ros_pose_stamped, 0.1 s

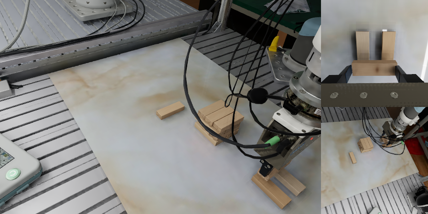R 467 206 51, 0 0 -100, 100 0 0, 74. Camera 836 300 443, -46 -59 -67, -82 57 6
pose: {position: {x: 0.4666, y: 0.2063, z: 0.0511}, orientation: {x: 0.707, y: 0.708, z: 0.001, w: 0.001}}
gripper: {position: 0.0742}

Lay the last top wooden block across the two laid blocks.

pose: {position: {x: 0.4666, y: 0.2063, z: 0.0362}, orientation: {x: 0.708, y: 0.707, z: 0.000, w: 0.001}}
gripper: {position: 0.0688}
